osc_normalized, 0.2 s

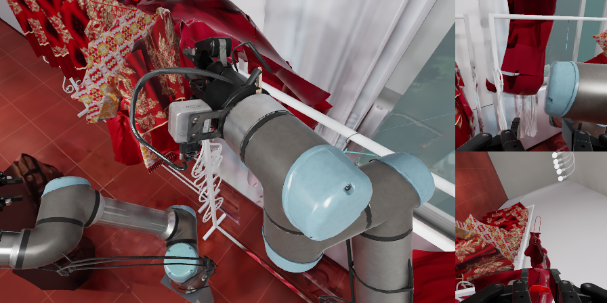R 166 223 2055, 52 83 -22, 37 2 93, 29. L -91 705 1598, 70 -60 -38, -65 -76 0, 54. Camera -127 -2 2360, 48 26 -83, 48 -88 0

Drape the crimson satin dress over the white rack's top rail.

[-0.009, 0.012, 0.002, 0.000, 0.000, 0.000, 0.99, 0.000, 0.000, 0.000, 0.000, 0.000, 0.000, -0.24]
